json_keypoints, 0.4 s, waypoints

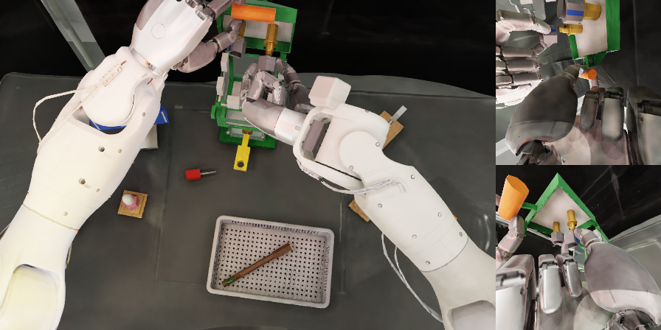R 620 -15 286, 99 12 -9, 13 -99 10, 27, tips -48 -76 198, -46 -112 198, -25 -77 96, -5 -80 91, 13 -87 82. L 659 31 378, 60 -70 -39, 49 -6 87, 18, tips -43 81 194, -43 109 194, -25 77 98, -4 79 93, 14 85 83. Camera 237 13 950, 30 0 -95, 1 -100 0
{"right": {"points": [501.2, -29.7, 297.3, 616.7, 8.2, 284.1, 622.9, -38.3, 288.9], "thumb": [-47.6, -75.6, 198.0], "index": [-45.7, -112.3, 198.2], "middle": [-25.5, -77.4, 96.4], "ring": [-5.2, -80.4, 90.8], "little": [12.8, -86.6, 81.5]}, "left": {"points": [586.6, 114.6, 424.9, 667.9, 29.7, 394.4, 649.3, 32.1, 361.6], "thumb": [-42.6, 81.4, 193.5], "index": [-42.6, 108.9, 194.0], "middle": [-25.3, 77.1, 97.9], "ring": [-4.0, 79.0, 93.2], "little": [14.3, 84.8, 82.5]}}

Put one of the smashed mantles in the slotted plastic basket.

{"right": {"points": [438.6, 56.4, 291.3, 537.8, 125.1, 282.0, 551.9, 98.8, 287.9]}, "left": {"points": [586.5, 114.6, 424.9, 663.6, 30.3, 386.8, 653.7, 31.5, 369.4], "thumb": [-42.6, 81.3, 193.6], "index": [-42.5, 108.7, 193.9], "ring": [-4.1, 79.0, 93.1]}}
